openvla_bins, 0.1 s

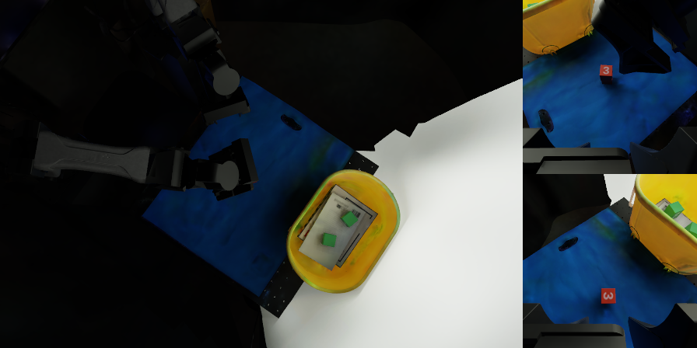R -67 6 949, 60 -4 80, 25 96 -13, 58. L -86 -146 973, 20 69 70, -95 31 -4, 57. Camera 1066, 0 -11 -99

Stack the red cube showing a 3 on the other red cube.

128 128 130 129 127 128 203 128 128 128 128 128 128 200
